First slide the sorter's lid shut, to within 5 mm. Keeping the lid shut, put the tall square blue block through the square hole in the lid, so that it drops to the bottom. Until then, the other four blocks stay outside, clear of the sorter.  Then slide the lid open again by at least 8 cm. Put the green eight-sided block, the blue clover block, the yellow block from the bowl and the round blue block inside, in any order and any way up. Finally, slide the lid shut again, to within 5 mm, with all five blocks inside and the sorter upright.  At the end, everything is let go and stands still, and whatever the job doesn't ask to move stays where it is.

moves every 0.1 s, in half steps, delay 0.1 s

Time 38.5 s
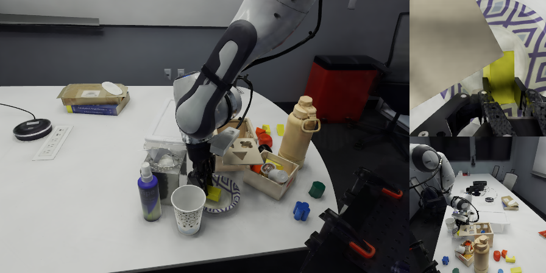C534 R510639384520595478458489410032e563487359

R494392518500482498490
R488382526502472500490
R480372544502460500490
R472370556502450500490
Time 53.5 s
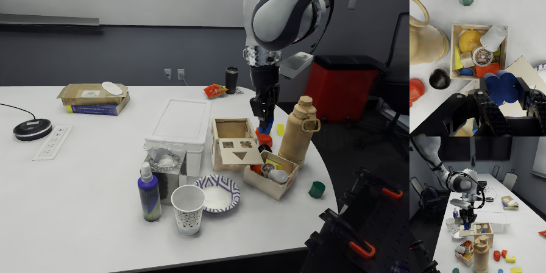C534 R550591408521597489440504420039e595449348

R391538643494522506490
R399540633494518506490
R421542601494514506490
R439544574494510506490
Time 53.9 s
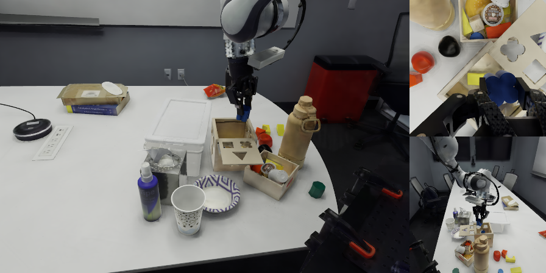C534 R536594427519597488433504426039e587460360

R462546542494508508490
R476546520494508508490
R484534508494506508490
R488522506494506508490
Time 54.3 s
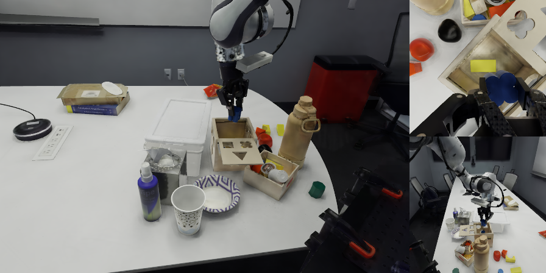C534 R532600433519597487431504428039e583468365

R486510506494504508490
R486506506496504508490
R488504504496504508490
R490506502494504508490
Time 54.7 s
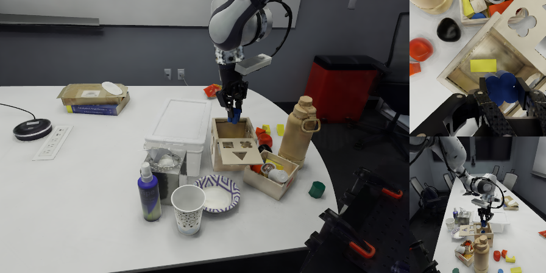C534 R532601434519597487431504428039e583470366

R492506502496502506490
R494506502496500506490
R494504500
R494502498
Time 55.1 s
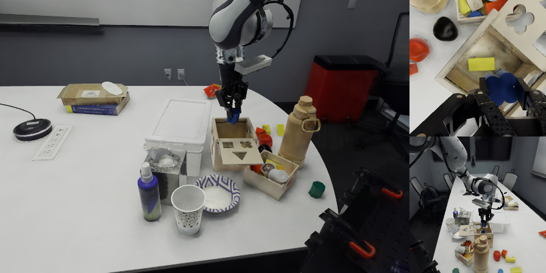C534 R531601434516597485429501430039e583470367

R496500498
hold
hold
hold
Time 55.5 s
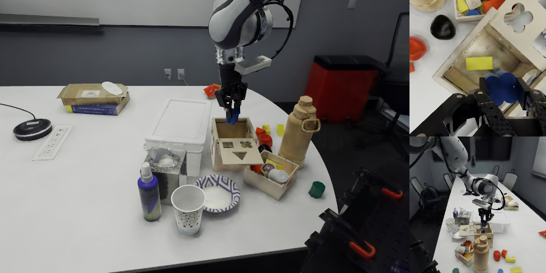C534 R530602434515598484430500429039e583471368

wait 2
R498512502496500494490
R494528504492498490490
R500560498490498490490
R504590494492498490490
R512610488496498492490
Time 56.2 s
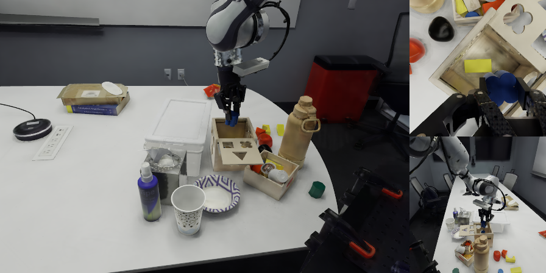C534 R530605434518597481430499429039e582474369

R518618486498500494490
R516608490
R514596494
R512570498
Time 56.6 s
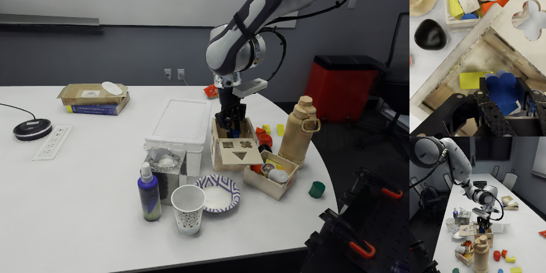C534 R533621430520595478430498429039e579483373

R512550500
R508526506506498498490
R506512508506498498490
R504504510506498498514
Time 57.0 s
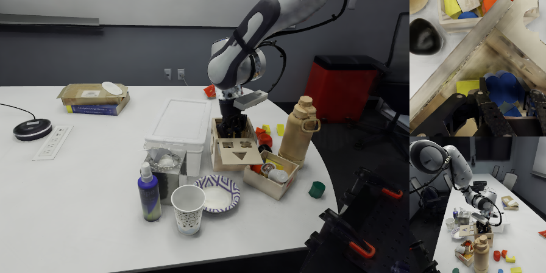C534 R534629428520595477430498429039e578487374

R504502510506498498506
R504502510506498498506
R504502510506498498500
R504502506
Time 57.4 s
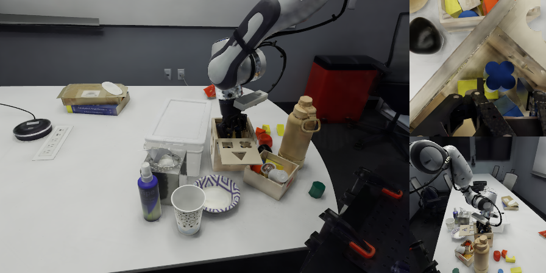C534 R534629429519596478430498429045e578487374

R506502506
R506502502
R506502500
R506502498
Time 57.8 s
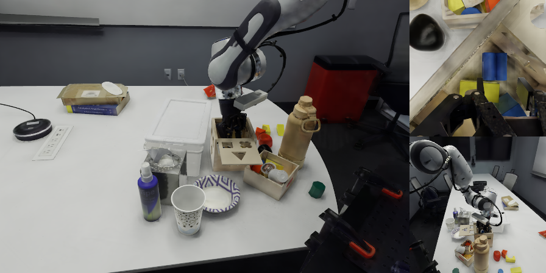C534 R534629430520596479430499428045e578487374

R504500498
hold
hold
hold
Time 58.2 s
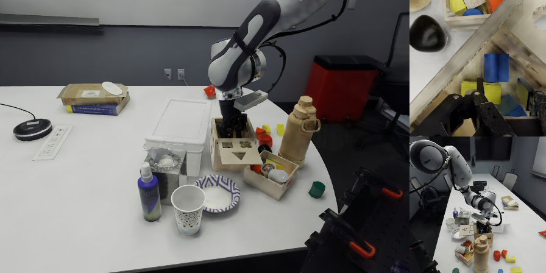C534 R535629430521596480430500428045e578487374

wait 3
R502486496
R502472494
R496438502
R490406508
R488392510
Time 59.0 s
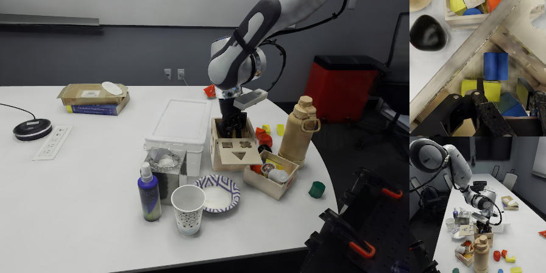C534 R534627430520596481430500428045e578485373

R490390506
R496400494496498498500
R500412482494494498500
R510422448494486496511
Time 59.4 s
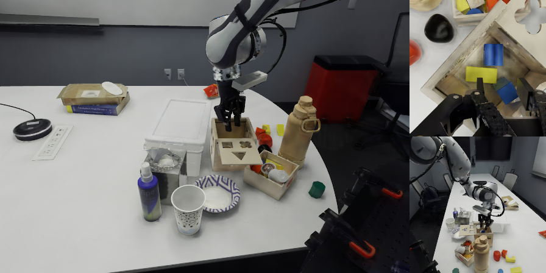C534 R531613433520596482430501428045e580478370

R521426418492478496511
R537442370492466494507
R551452336490456494500
R575466321492448494500
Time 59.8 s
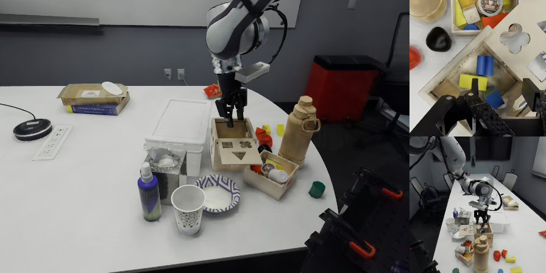C534 R533605424524595483437502422056e581470365

R591474319492442496500
R623478339494440496500
R645478361494436496500
R667482395494436498500
